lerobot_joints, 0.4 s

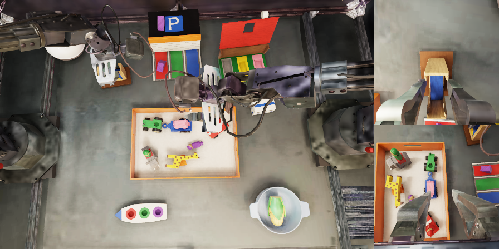R joints -10 2 29 10 21 -18, 71 -15 131, 6 61 -79, 100 -2 6, 39. L joints 39 9 28 2 54 32, 220 212 41, 0 0 -100, 99 13 0, 33. Camera -108 -17 725, 22 1 -98, -4 -100 -2
{"right_j1.pos": -10.0, "right_j2.pos": 2.0, "right_j3.pos": 29.0, "right_j4.pos": 9.5, "right_j5.pos": 20.8, "right_j6.pos": -18.2, "right_grip.pos": 62, "left_j1.pos": 39.3, "left_j2.pos": 9.0, "left_j3.pos": 28.4, "left_j4.pos": 2.4, "left_j5.pos": 53.6, "left_j6.pos": 32.0, "left_grip.pos": 52}

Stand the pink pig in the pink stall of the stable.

{"right_j1.pos": -9.0, "right_j2.pos": 5.9, "right_j3.pos": 27.7, "right_j4.pos": 11.4, "right_j5.pos": 23.9, "right_j6.pos": -18.7, "right_grip.pos": 61, "left_j1.pos": 39.3, "left_j2.pos": 9.0, "left_j3.pos": 28.4, "left_j4.pos": 2.4, "left_j5.pos": 53.6, "left_j6.pos": 32.0, "left_grip.pos": 52}
